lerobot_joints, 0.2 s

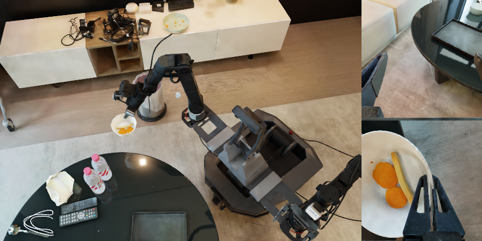R joints -36 95 -38 -9 14 18, 297 -498 177, 54 -18 -82, -66 -70 -28, 4. L joints 0 0 -1 0 0 -5, 134 323 275, 98 0 -17, 1 -100 5, 100. Camera 553 261 1278, -34 -44 -83, -79 61 0
{"right_j1.pos": -35.8, "right_j2.pos": 94.9, "right_j3.pos": -38.3, "right_j4.pos": -8.7, "right_j5.pos": 13.6, "right_j6.pos": 18.3, "right_grip.pos": 4, "left_j1.pos": 0.3, "left_j2.pos": 0.1, "left_j3.pos": -0.6, "left_j4.pos": -0.4, "left_j5.pos": -0.3, "left_j6.pos": -5.3, "left_grip.pos": 100}

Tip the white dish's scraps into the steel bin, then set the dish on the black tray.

{"right_j1.pos": -47.8, "right_j2.pos": 99.3, "right_j3.pos": -41.0, "right_j4.pos": -7.9, "right_j5.pos": 15.1, "right_j6.pos": 14.5, "right_grip.pos": 0, "left_j1.pos": 0.3, "left_j2.pos": 0.1, "left_j3.pos": -0.6, "left_j4.pos": -0.4, "left_j5.pos": -0.3, "left_j6.pos": -5.3, "left_grip.pos": 100}
